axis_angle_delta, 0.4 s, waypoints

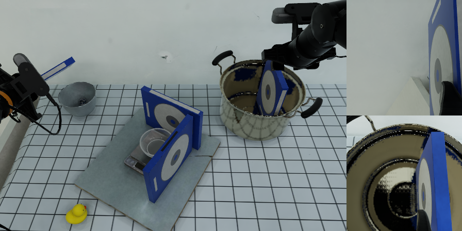R 519 -245 215, 57 1 -82, 2 -100 0, 44. L 506 357 182, 89 -1 -45, -40 -48 -78, 15. Camera 4 0 620, 67 2 -75, 0 -100 -3

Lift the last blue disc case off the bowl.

right rotation: 0.69 -0.26 -0.67 0.1; gripper: 4.4
left position: -3.7 1.1 1.9; rotation: -0.70 0.28 0.66 29.9; gripper: 0.0
